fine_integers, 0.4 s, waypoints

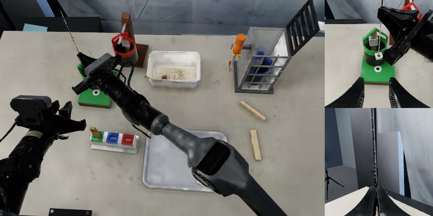R 454 274 224, 66 74 11, 75 -66 -3, 1. L 297 295 229, 87 -3 -50, -4 -100 0, 27. Camera -3 4 850, 44 5 -90, 5 -100 -3
45437,27435,22427,-16164,-6983,-17733,116,29706,29469,22908,27009,-522,15676,2715

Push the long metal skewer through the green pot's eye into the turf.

45330,27450,21648,-16208,-7006,-17701,0,29706,29476,22908,27037,-538,15653,2824
